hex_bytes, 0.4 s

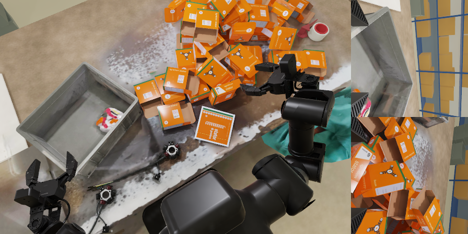R 287 774 448, -63 60 49, 63 2 78, 108. L -451 785 133, -24 30 93, 97 0 25, 108. Camera 981, 0 94 33, 100 0 0

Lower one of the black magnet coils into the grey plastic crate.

65CA5569E66A88D9020007199655815B74E8A0B000
